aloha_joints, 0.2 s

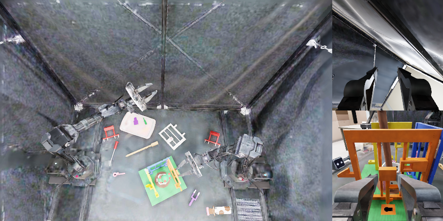R joints -22 11 65 -51 -76 11, -26 -99 117, -45 89 -9, 89 45 -1, 27. L joints 49 2 21 32 -56 17, 326 52 430, 30 -85 43, 52 52 68, 37. Camera -197 -1 1249, 44 -2 -90, 2 -100 3
[0.863, 0.034, 0.366, 0.563, -0.985, 0.298, 0.56, -0.385, 0.188, 1.128, -0.896, -1.335, 0.197, 0.42]

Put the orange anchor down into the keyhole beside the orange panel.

[0.863, 0.034, 0.366, 0.563, -0.985, 0.298, 0.57, -0.385, 0.227, 1.131, -0.892, -1.362, 0.167, 0.00]
